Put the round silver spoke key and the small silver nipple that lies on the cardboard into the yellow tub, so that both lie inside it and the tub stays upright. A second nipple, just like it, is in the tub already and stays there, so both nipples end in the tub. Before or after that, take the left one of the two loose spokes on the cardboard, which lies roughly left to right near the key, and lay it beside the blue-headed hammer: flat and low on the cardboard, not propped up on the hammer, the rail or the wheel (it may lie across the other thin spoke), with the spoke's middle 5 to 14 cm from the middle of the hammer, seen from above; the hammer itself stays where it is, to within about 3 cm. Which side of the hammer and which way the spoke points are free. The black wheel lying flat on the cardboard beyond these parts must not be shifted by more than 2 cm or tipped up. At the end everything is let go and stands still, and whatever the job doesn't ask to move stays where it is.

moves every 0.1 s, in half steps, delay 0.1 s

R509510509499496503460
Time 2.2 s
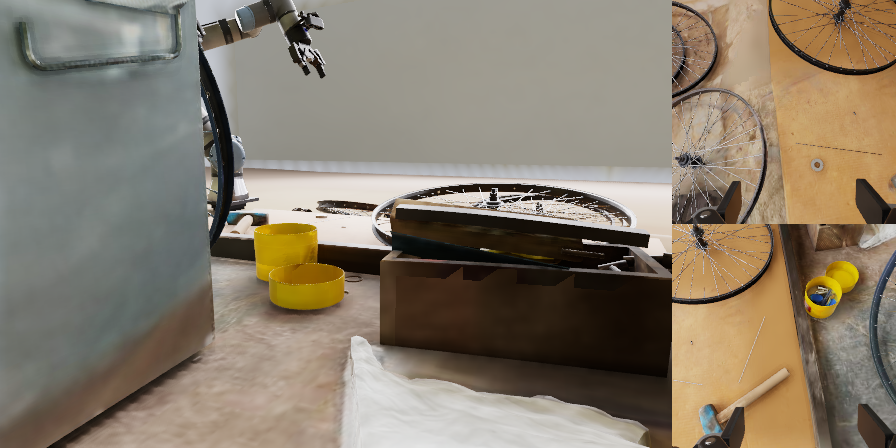C510 R418449529541588476448501414087 L488449650542587474448500415088

R518522518500490504460
R537544537497480508460
R552566554497470513490
R575594578497458517460
R592616597495448521460
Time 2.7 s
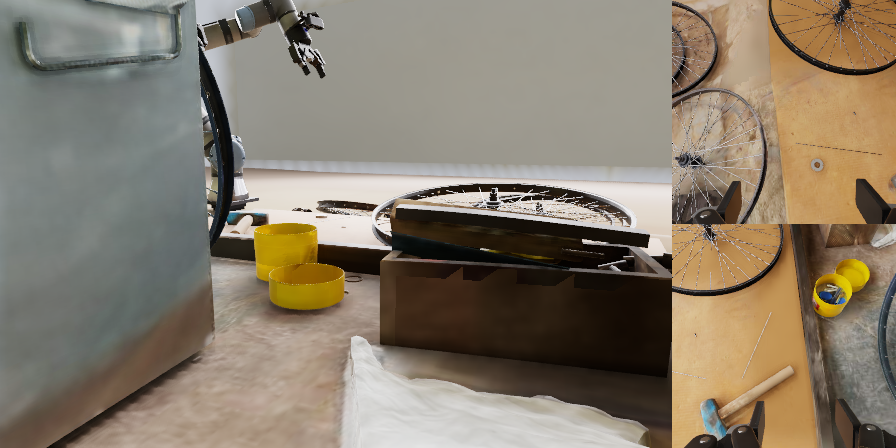C510 R422454532540589479454499411052 L488449650542587474448500415088

R605632611497442524467
R611642619495438525467
R616646623496434527479
R618650627494434528492
R618650627494432528500
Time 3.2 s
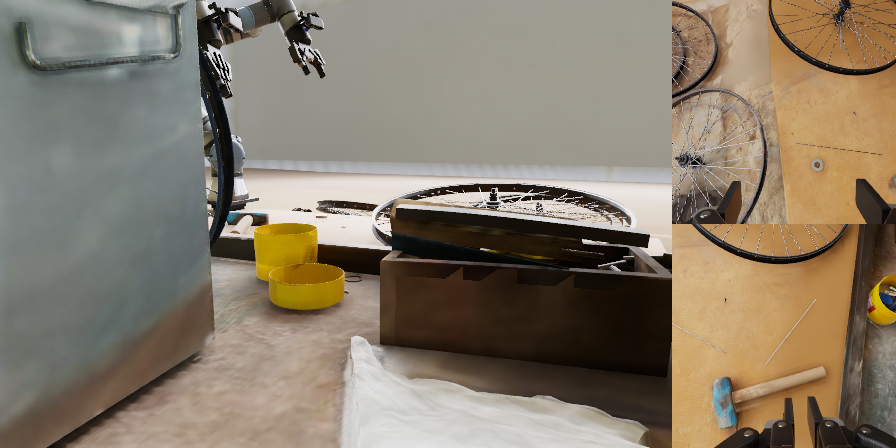C510 R438473548534593488483493402014 L488449650542587474448500415088

R618652628494432528500
R617652629494432528500
R616652628494432528500
R616652628494432528500
R616652628496432527500
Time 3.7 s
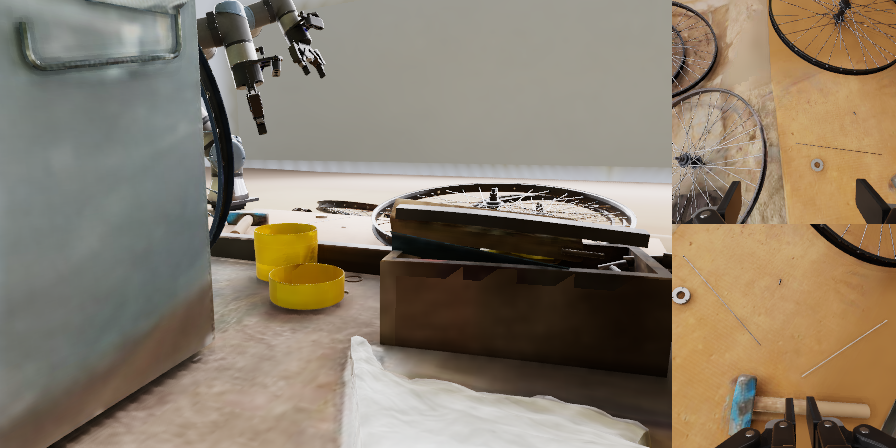C510 R456495567523597495519490402013 L488449650542587474448500415088

R618650628496432527500
R620650628496432527500
R619652626496434527500
R619652626494434528500
R610654617496436527500
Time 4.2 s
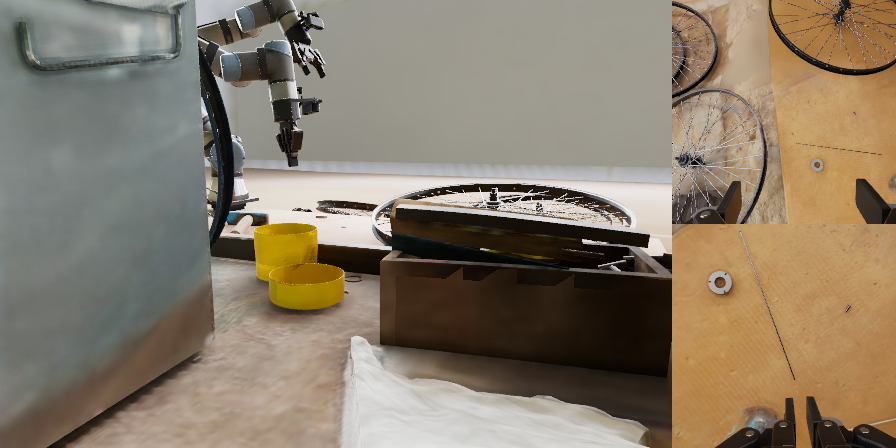C510 R473518586510599498553493415013 L488449650542587474448500415088

R600656609495438525500
R580650587496454520500
R565644570497470513500
R545626549499482507500
R530610532499492503500
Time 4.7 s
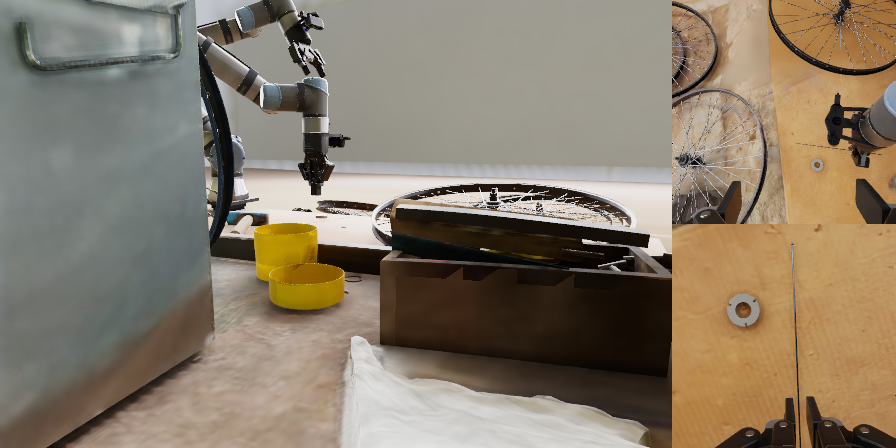C510 R487540600499600497574499433013 L488449650542587474448500415088

R517582521
R511560512
R504538507
R502522504
R501512502
